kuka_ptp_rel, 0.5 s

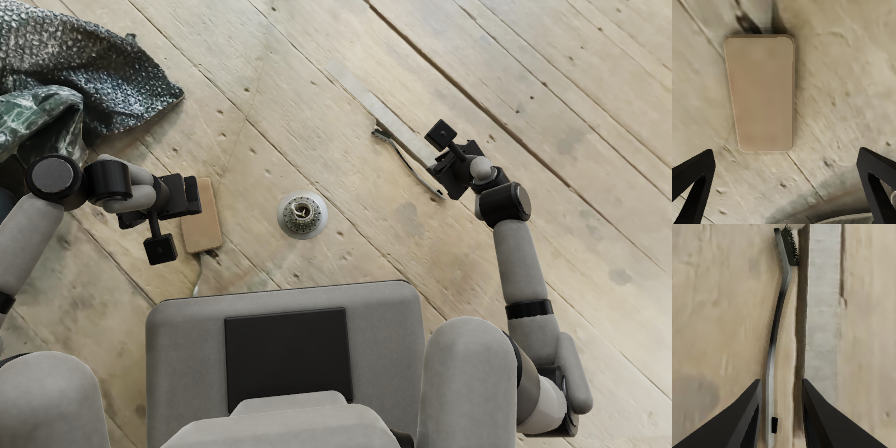R joints 18 44 10 -114 -8 36 -54, 423 -315 86, 39 33 -86, 69 -73 3, 25. L joints -8 55 -23 -115 -54 -54 -77, 353 202 138, -1 -1 -100, -15 99 0, 89. Camera 147 -33 971, 19 -8 -98, -8 -99 6

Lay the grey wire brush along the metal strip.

R: PTP_REL {A1 6.44, A2 4.44, A3 9.63, A4 -12.38, A5 3.91, A6 6.79, A7 -3.90}
R: GRIP(26.1)
L: GRIP(90.0)
